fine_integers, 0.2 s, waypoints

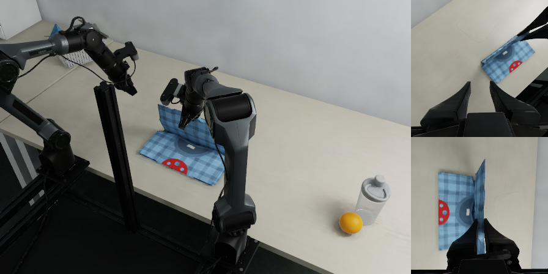R 280 -13 154, 32 29 -90, 94 2 34, 12. L 251 194 207, 36 -28 -89, -61 -79 1, 39. Camera -550 -531 955, 64 36 -67, 49 -87 0
27990,-1293,15351,20627,22145,6889,1161,25066,19434,20675,27550,-9314,6693,3890

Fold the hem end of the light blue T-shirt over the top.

24665,-945,15156,19666,21423,8542,0,25071,19430,20681,27550,-9304,6685,4018
